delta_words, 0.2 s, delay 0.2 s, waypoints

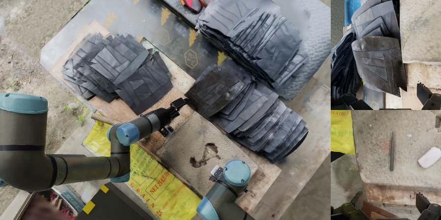R 261 1010 -146, 19 93 -32, 67 12 73, 87. L 75 1030 209, 70 57 44, -39 81 -44, 87. Camera 1136, 0 98 19, 100 0 0

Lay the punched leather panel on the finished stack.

R right 0 tipaway 0 open 1 L left 2 up 5 near 1 tipaway 1 open 1
